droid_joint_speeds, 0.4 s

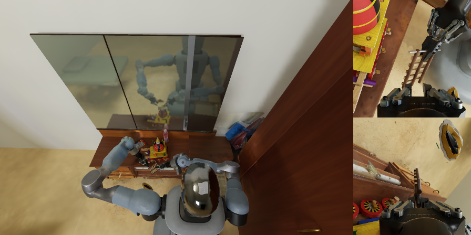R joints -7 73 -55 95 -74 28 -22, 357 269 121, 6 78 -62, -60 52 60, 12. L joints -14 -15 59 -88 -28 29 81, 361 345 147, -21 -42 -88, -89 -29 35, 23. Camera -124 76 1340, 66 2 -75, 3 -100 0

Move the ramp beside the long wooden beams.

[0.36, -0.04, -0.37, 0.18, -0.56, 0.03, 0.14, 1.00, -0.16, -0.05, 0.27, 0.18, -0.35, 0.05, -0.02, 0.78]
